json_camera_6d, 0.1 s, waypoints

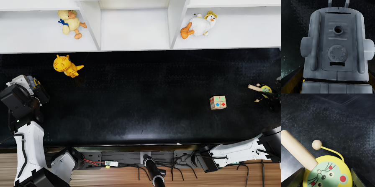R 523 -8 836, -29 -42 86, 92 -37 13, 49. L -428 -10 807, -36 -43 83, 87 -48 13, 60. Camera 880, 1 -25 -97
{"right": {"position": [0.523, -0.008, 0.836], "rotation": [-0.265, -0.828, -0.494, 0.920, -0.370, 0.127], "gripper": 0.049}, "left": {"position": [-0.428, -0.010, 0.807], "rotation": [-0.339, -0.766, -0.546, 0.869, -0.477, 0.129], "gripper": 0.060}}

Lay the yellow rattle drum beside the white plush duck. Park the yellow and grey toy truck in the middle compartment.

{"right": {"position": [0.522, -0.010, 0.836], "rotation": [-0.275, -0.827, -0.491, 0.918, -0.378, 0.122], "gripper": 0.022}, "left": {"position": [-0.426, -0.011, 0.805], "rotation": [-0.342, -0.768, -0.542, 0.870, -0.476, 0.126], "gripper": 0.033}}
